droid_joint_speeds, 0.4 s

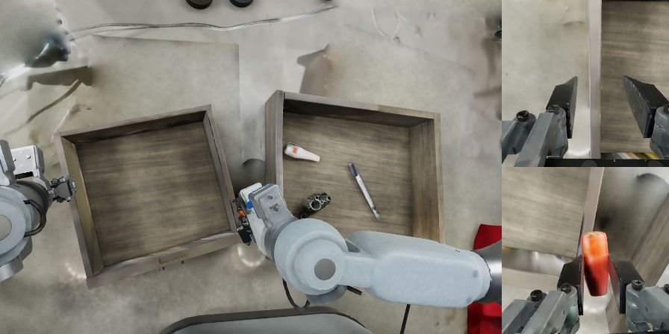R joints -31 70 -52 105 110 -36 81, 273 49 159, 15 8 -99, 45 -89 -1, 21. L joints 73 -19 -7 -105 -109 36 -44, 340 413 176, 20 5 -98, 24 -97 0, 40. Camera 296 195 871, 11 -22 -97, -2 -98 21

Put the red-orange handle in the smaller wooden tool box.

[0.23, 0.32, -0.32, -0.42, -0.05, -0.02, -0.31, 1.00, 0.00, 0.00, 0.00, 0.00, 0.00, 0.00, 0.00, 0.61]
